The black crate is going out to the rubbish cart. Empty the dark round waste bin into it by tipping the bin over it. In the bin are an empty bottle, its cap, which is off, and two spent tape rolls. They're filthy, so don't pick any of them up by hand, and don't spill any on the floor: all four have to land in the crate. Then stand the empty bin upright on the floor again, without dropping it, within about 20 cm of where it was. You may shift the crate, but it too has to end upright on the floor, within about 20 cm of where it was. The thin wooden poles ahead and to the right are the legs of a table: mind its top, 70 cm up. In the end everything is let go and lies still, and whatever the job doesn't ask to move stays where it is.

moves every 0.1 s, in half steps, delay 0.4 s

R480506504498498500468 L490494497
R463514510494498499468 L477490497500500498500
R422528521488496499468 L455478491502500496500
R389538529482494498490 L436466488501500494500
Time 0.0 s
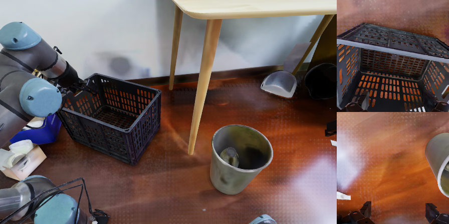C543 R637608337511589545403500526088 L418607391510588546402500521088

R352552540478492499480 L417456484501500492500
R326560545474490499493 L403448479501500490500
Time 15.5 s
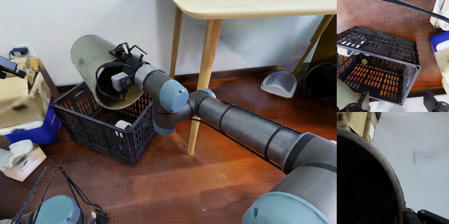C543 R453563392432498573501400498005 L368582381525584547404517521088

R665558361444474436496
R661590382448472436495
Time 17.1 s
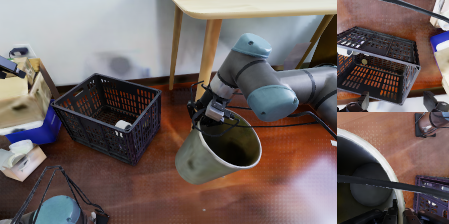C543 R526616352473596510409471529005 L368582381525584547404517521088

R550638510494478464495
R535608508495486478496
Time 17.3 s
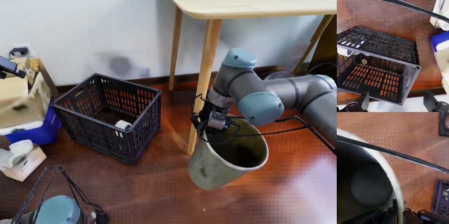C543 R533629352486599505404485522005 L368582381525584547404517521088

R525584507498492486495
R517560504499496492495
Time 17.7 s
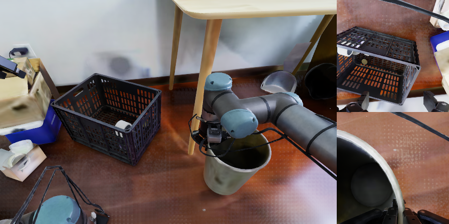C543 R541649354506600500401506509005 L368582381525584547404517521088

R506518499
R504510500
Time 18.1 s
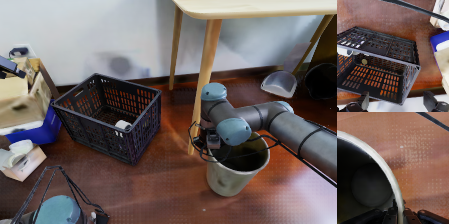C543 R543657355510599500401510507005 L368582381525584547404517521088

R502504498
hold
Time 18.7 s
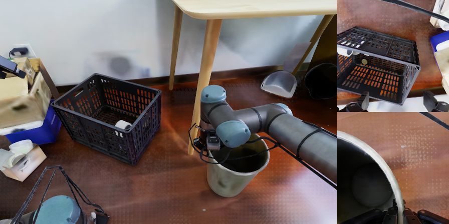C543 R543659355511599500401511507005 L368582381525584547404517521088

R500496500500500500540
R498480500500500500540
R496466500500500500540
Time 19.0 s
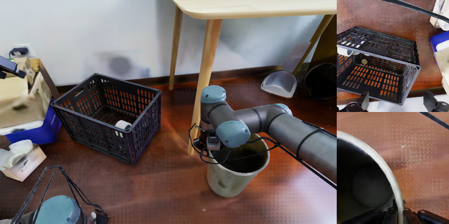C543 R544659355511599500401511507005 L368582381525584547404517521088

R492434501500500500532
R490410501500500502519
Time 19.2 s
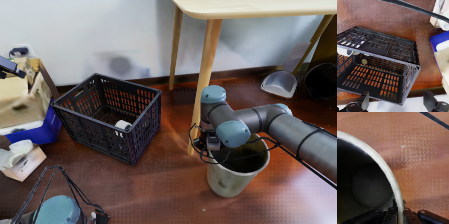C543 R544659355511599500401511507005 L368582381525584547404517521088

R486392500500498502505
R486382500
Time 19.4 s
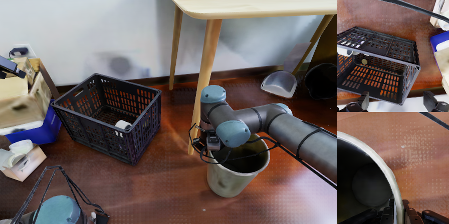C543 R544658355511599499401511507023 L368582381525584547404517521088

R486396500
R488414499
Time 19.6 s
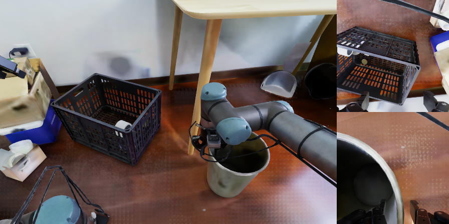C543 R543655355511599499401511507044 L368582381525584547404517521088

R492442499
R494464499
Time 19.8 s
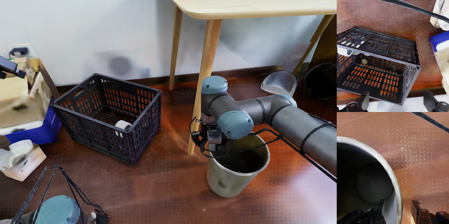C543 R543649355511599499401511507048 L368582381525584547404517521088

R496480498
R496490498
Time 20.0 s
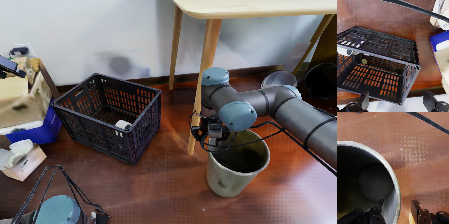C543 R542642355510599499401511507048 L368582381525584547404517521088

R498494498
hold
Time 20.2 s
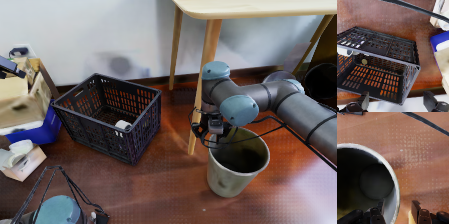C543 R542638355510599499401510506048 L368582381525584547404517521088

hold
hold
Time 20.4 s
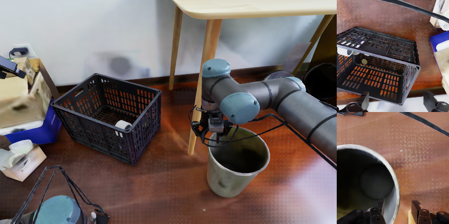C543 R542637355510599499401510506048 L368582381525584547404517521088

R500504500
R500504500
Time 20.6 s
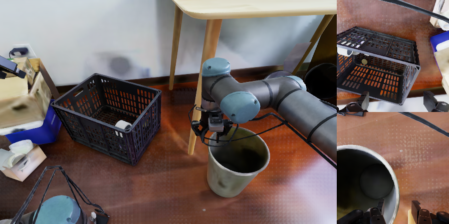C543 R541636355510599499401510506048 L368582381525584547404517521088

R500504500
hold
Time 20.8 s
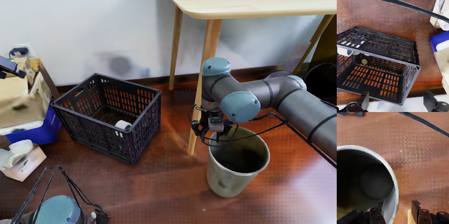C543 R541636355510599500401510506048 L368582381525584547404517521088

hold
hold
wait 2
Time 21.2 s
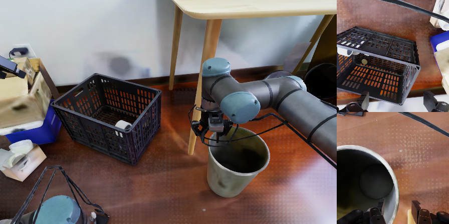C543 R541636355510599500401510506048 L368582381525584547404517521088

hold
hold
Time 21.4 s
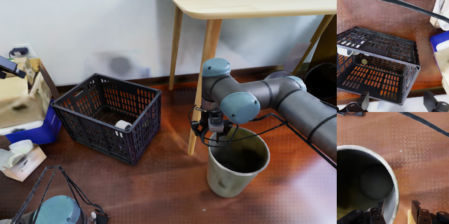C543 R541636355510599500401510506048 L368582381525584547404517521088

hold
hold
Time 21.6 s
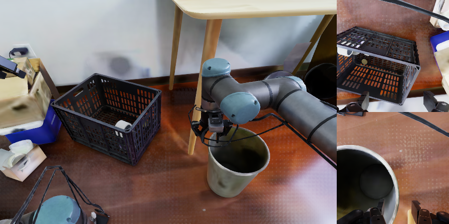C543 R541636355510599500401510506048 L368582381525584547404517521088

hold
hold
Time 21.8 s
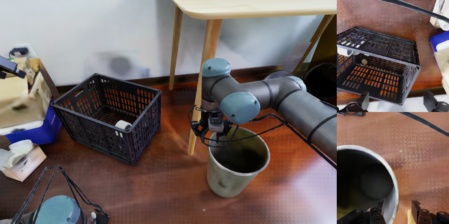C543 R541636355510599500401510506048 L368582381525584547404517521088

hold
hold
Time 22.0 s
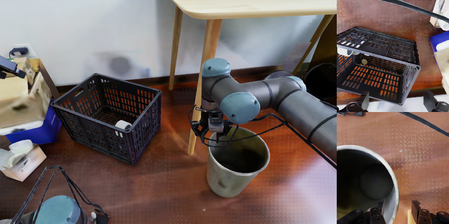C543 R541636355510599500401510506048 L368582381525584547404517521088

hold
hold
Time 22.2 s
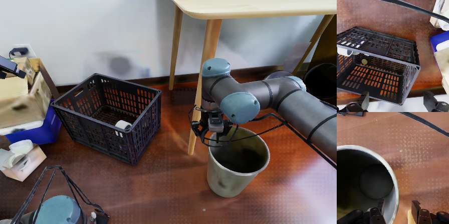C543 R541636355510599500401510506048 L368582381525584547404517521088

done
